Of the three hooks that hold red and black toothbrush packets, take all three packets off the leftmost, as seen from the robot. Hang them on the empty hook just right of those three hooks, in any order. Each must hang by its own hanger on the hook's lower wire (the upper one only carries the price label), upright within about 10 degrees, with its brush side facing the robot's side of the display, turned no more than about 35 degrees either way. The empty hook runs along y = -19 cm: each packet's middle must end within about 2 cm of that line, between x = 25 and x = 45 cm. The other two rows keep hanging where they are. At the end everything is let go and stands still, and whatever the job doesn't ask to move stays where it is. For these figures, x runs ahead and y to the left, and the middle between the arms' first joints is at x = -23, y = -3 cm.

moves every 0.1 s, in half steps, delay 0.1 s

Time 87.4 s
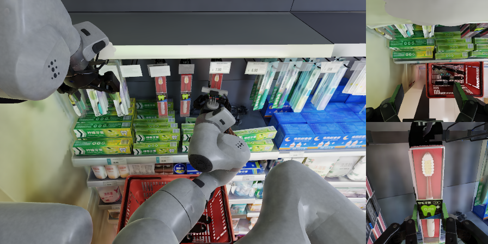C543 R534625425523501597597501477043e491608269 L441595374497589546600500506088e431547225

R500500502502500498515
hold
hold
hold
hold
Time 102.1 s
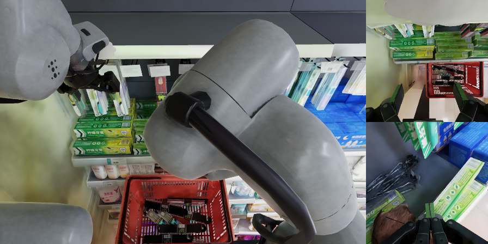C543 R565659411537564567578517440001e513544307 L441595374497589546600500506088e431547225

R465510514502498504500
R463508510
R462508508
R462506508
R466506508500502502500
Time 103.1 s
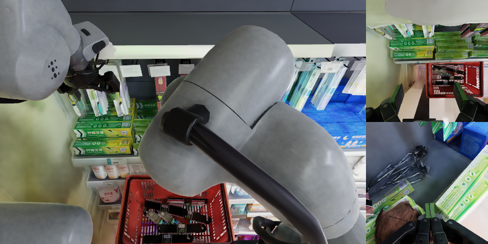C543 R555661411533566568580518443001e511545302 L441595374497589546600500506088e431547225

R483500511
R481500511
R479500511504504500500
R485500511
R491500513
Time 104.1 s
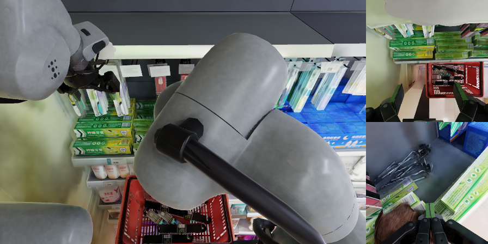C543 R552661411533565568581519444001e509547299 L441595374497589546600500506088e431547225

R497498508
R498498504
hold
hold
hold
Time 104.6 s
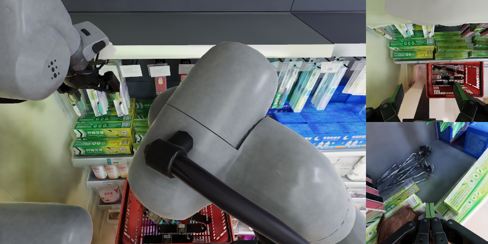C543 R551661413534564569579519442001e507549298 L441595374497589546600500506088e431547225

hold
hold
R500504498
R498504498
R500504498
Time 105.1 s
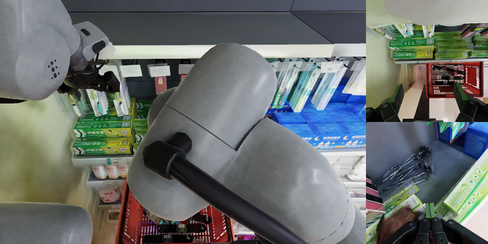C543 R552660413534564569579519442001e507549298 L441595374497589546600500506088e431547225

hold
hold
hold
hold
hold
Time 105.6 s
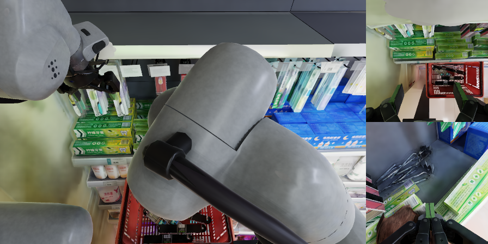C543 R551661413534564569580519443001e507549298 L441595374497589546600500506088e431547225

hold
R498500496
R496500496
R496500496
R498500496
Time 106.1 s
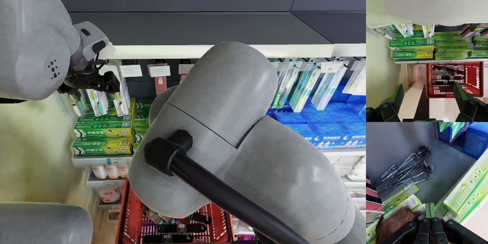C543 R552661413534564568579519442001e507549299 L441595374497589546600500506088e431547225

hold
hold
hold
hold
hold
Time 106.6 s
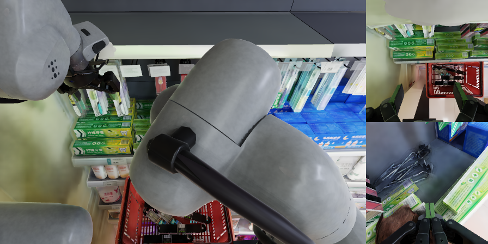C543 R552661412534565568579519442001e508548299 L441595374497589546600500506088e431547225

hold
hold
hold
hold
hold
hold
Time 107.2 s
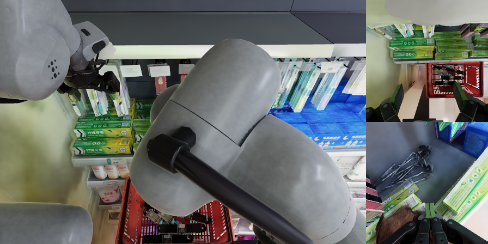C543 R552661413534565568579520442001e508548299 L441595374497589546600500506088e431547225

hold
hold
hold
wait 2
R494500502
R486500505
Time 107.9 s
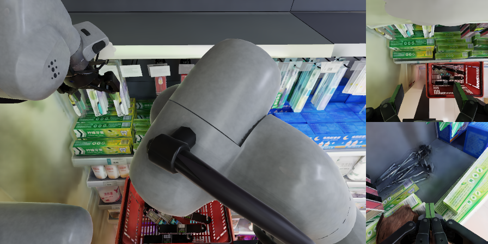C543 R551661413534565568580519443001e508548298 L441595374497589546600500506088e431547225

R480500505500498498500
R474500508
R475500510
R475500514
R479498517502502498500
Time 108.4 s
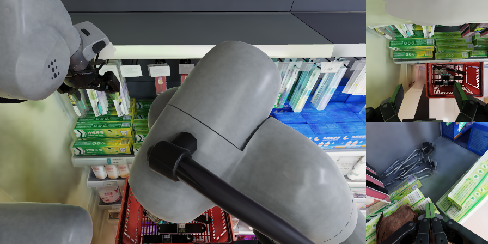C543 R548661412532565569581519445001e508548297 L441595374497589546600500506088e431547225

R483496519
R491494519
R497494516504504498500
R509490513504506498500
R521484511504506498500
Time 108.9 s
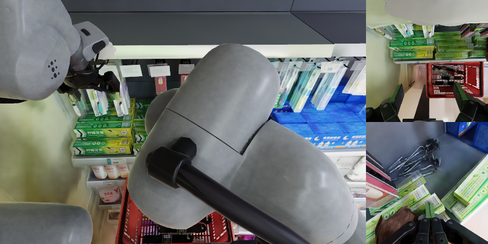C543 R544662412530566569582519446001e507548296 L441595374497589546600500506088e431547225

R533478508502506496500
R544474503502504496500
R556480494497502490500
R563488488495498486500
R563494484491496485500
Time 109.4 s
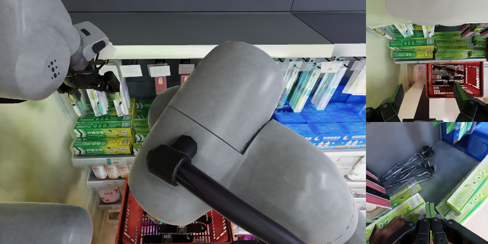C543 R551659413534564569582516445001e508548296 L441595374497589546600500506088e431547225

R559498484491494485500
R547498489493496488500
R542498493494496492500
R538498496494498494500
R534498498494498494500
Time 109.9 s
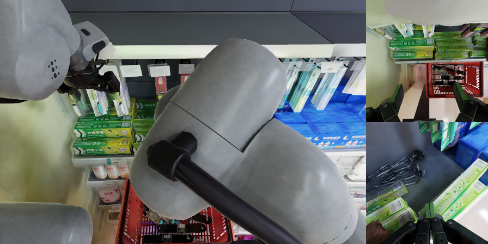C543 R560659410538564567585506447001e508548297 L441595374497589546600500506088e431547225

R530498500494498496500
R526498500496498496500
R526500500
R526500500496498498500
R524500500496498498500
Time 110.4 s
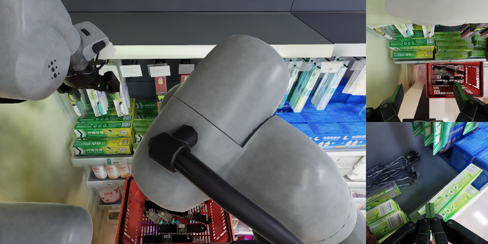C543 R565658409539563566586501448001e509547299 L441595374497589546600500506088e431547225

R518500501
R512498503
R506498504
R506498504
R506498506
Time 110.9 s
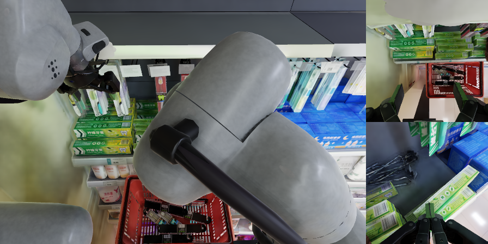C543 R567659408540564566586499449001e510547300 L441595374497589546600500506088e431547225

R506498506
R506498504
R504498504
R500500502
hold
hold
